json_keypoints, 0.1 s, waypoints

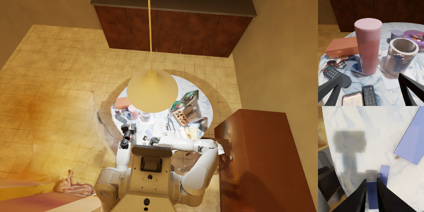R 324 44 36, 8 23 -97, 92 -39 -2, 16. L 455 246 211, 94 -1 -34, -1 -100 0, 89. Camera 59 -26 1480, 43 2 -90, 8 -100 2
{"right": {"points": [314.0, 16.4, 152.3, 306.9, 51.3, 36.2, 340.3, 37.1, 35.6]}, "left": {"points": [342.4, 247.2, 251.9, 454.4, 191.0, 210.8, 455.7, 300.4, 210.5]}}

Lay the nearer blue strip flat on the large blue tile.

{"right": {"points": [313.4, 23.2, 157.5, 308.3, 60.1, 42.4, 337.2, 48.2, 41.5]}, "left": {"points": [342.4, 247.2, 251.9, 454.4, 191.1, 210.8, 455.7, 300.3, 210.5]}}
